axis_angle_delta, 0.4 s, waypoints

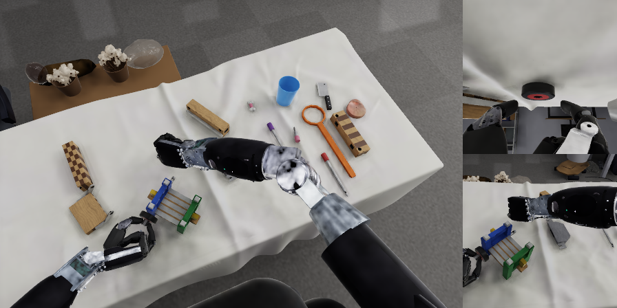R 550 -19 25, 77 -2 -63, 2 100 0, 54, tips 28 3 146, 17 78 143, 2 26 75, -14 30 76, -32 34 79. L 367 113 38, 66 -68 -34, -75 -62 -22, 13, tips -15 30 138, -5 67 135, 6 33 70, 22 35 69, 39 39 69. Camera 125 -7 764, 41 -18 -89, -39 -92 1

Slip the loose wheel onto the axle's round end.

right position: 0.9 -0.1 -1.8; rotation: 0.12 0.69 -0.72 0.7; gripper: 6.1; thumb: 0.0 0.1 0.0; index: 0.0 -0.1 0.0
left position: 0.0 0.0 0.0; rotation: -0.88 0.28 -0.39 0.1; gripper: 0.0; thumb: 0.0 -0.1 0.0; index: 0.0 0.0 0.0; ring: 0.0 0.0 0.0
